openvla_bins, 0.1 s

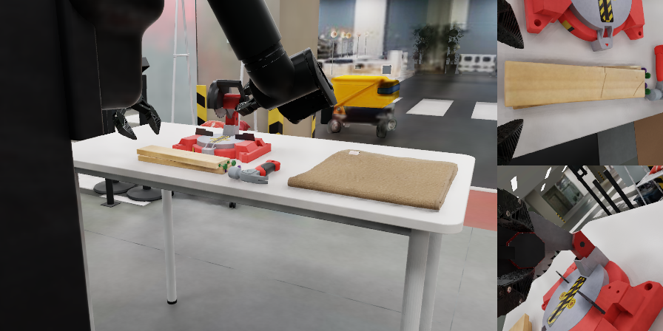R -31 -187 1361, -66 17 74, -29 84 -45, 44. L -290 -71 1335, 48 87 -8, -54 23 -81, 86. Camera 349, 0 -96 -27

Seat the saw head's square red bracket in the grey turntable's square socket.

128 130 129 128 128 128 0 128 128 128 128 128 128 234
